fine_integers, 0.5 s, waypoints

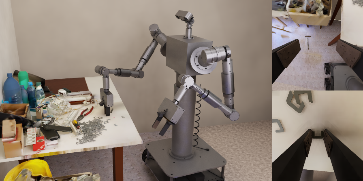R 504 -86 13, 0 0 -100, 7 -100 0, 24. L 366 454 130, 57 2 -82, 2 -100 -2, 78. Camera 937 1677 839, -32 -88 -34, -94 34 0
50361,-8574,1344,31390,1056,12,2419,36585,45392,13044,-29803,-171,-9231,7800

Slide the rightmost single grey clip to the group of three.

50961,-7516,1344,31336,2102,-32,1770,36599,45426,13062,-29791,-166,-9236,7800
